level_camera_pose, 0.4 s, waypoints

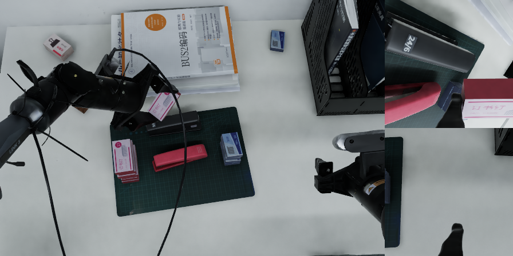R 270 678 211, -6 79 61, 100 0 10, 74. L -59 712 347, 62 75 24, 56 -63 54, 68. Camera 854, 0 93 38, 100 0 0
R568670303494579561600500510074 L485678337562575524556437554068

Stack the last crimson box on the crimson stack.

R568670303494579561600500510073 L476679326557581516530462588062
